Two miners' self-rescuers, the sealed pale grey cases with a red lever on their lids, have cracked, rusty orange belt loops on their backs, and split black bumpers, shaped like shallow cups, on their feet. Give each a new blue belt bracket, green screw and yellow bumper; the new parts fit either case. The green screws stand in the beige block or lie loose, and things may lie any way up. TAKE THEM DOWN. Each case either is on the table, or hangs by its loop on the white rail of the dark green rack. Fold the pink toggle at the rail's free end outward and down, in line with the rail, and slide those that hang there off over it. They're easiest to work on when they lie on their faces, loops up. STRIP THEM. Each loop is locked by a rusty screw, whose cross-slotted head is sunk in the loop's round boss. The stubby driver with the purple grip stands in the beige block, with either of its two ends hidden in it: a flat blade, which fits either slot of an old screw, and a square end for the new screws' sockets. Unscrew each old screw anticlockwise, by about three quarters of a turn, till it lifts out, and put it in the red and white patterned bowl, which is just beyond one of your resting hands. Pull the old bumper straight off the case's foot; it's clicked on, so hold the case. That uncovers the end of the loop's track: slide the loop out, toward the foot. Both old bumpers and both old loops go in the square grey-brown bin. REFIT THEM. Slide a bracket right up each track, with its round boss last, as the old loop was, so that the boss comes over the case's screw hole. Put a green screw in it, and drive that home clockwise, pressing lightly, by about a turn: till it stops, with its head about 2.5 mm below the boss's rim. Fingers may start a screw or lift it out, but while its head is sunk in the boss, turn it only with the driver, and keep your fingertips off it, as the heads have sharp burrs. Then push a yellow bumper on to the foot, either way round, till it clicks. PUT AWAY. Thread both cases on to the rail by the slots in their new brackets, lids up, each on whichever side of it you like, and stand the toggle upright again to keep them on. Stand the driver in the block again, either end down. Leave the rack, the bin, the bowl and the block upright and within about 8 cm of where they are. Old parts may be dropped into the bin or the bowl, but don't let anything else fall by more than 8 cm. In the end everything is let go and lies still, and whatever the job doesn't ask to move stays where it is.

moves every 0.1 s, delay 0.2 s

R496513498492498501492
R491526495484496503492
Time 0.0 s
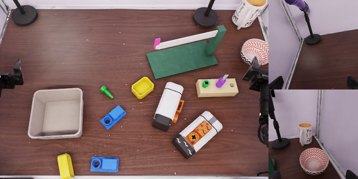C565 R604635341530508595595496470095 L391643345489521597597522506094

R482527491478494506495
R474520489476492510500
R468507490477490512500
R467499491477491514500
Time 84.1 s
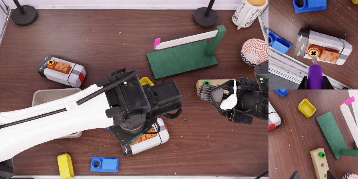C565 R552628307460576550521455586041 L499641285506600503579493561021

L500507501
L500506501
L500506501
L500506501
L500506501
L500505500
L500505500
L500503501
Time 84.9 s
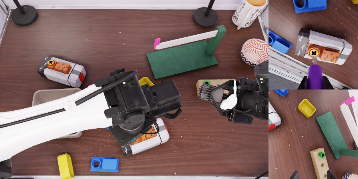C565 R552628307460576550521455586041 L499642285505600503579494561021

L500501501
L499500500
hold
hold
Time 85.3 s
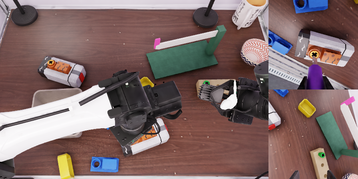C565 R552628307460576550521455586041 L499643285504600503579495561021

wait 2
L500498500501516500490
L500498500502532500490
L500498500502543500490
L500498501502547500490
L500498501503548500490
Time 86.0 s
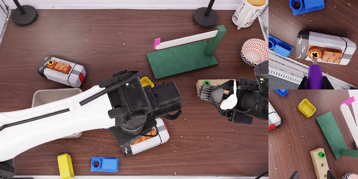C565 R552628307460576550521455586041 L499643284504600503590495544021

L500498500503549500490
L500498500503562500490
L500498501504573500490
L500497502504582500490
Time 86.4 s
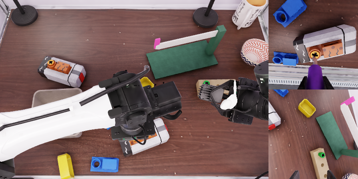C565 R552628307460576550521455586041 L498644284505600502600495499021

L500497502504587500490
L500497502505589500490
L500497502505591500490
L500497502505591500490
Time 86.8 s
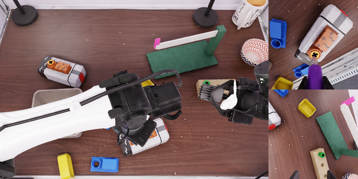C565 R552628307460576550521455586041 L498644285505600501570497429021

L500497502505591500490
L500497502504591500490
L500497502504590501490
L501498502504584501490
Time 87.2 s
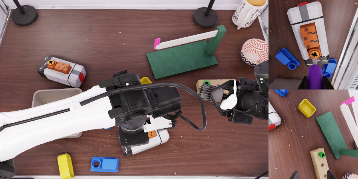C565 R552628307460576550521455586041 L498644286504600500493500400021

L501499501503579501490
L502499501502556501490
L502499502501536501490
L502499502501519500490
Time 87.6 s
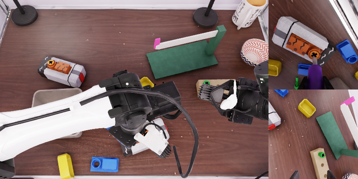C565 R552628307460576550521455586041 L498644286503600499428502431021

L501497501501510500490
L501496501500505500490
L501496501
L501496501
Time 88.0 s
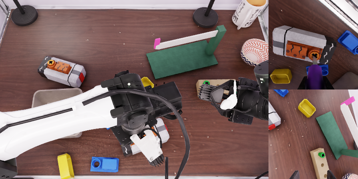C565 R552628307460576550521455586041 L499644286502600499418502443021

hold
hold
hold
hold
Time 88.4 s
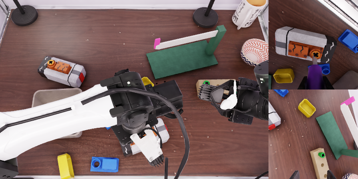C565 R552628307460576550521455586041 L499643286503600499417502445021

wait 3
L500500500
L500501500
L501502498
L501504497500500500490
L501505497
L501506497500500501490
L501507498
L501509499
L501510499499500502490
L501510499
